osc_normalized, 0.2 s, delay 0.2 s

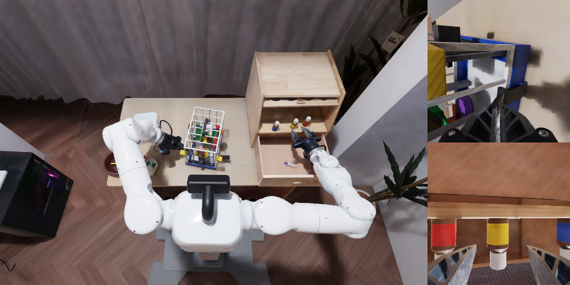R 488 -450 208, 93 27 -25, -28 96 0, 53. L 438 145 79, 0 -70 -71, 1 71 -70, 0. Camera -173 -10 1274, 48 -1 -88, 1 -100 1

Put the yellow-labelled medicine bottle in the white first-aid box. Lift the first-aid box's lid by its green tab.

[0.000, 0.000, 0.000, 0.000, 0.000, 0.000, -0.24, 0.004, 0.067, 0.075, 0.001, -0.005, 0.003, 1.00]
